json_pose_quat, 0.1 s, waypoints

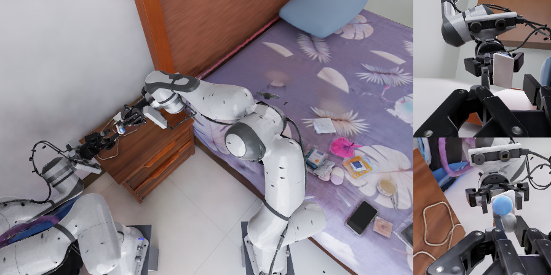R 457 311 267, -34 84 -43, -4 44 90, 23. L 426 358 241, 34 -84 41, 16 -38 -91, 50. Camera -141 -49 1135, 51 -1 -86, -3 -100 -1
{"right": {"position": [0.457, 0.311, 0.267], "rotation": [0.139, 0.109, -0.838, -0.516], "gripper": 0.023}, "left": {"position": [0.426, 0.358, 0.241], "rotation": [0.162, -0.102, 0.532, -0.825], "gripper": 0.050}}

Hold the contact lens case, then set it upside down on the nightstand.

{"right": {"position": [0.459, 0.312, 0.268], "rotation": [0.135, 0.108, -0.838, -0.518], "gripper": 0.000}, "left": {"rotation": [0.160, -0.102, 0.526, -0.829]}}
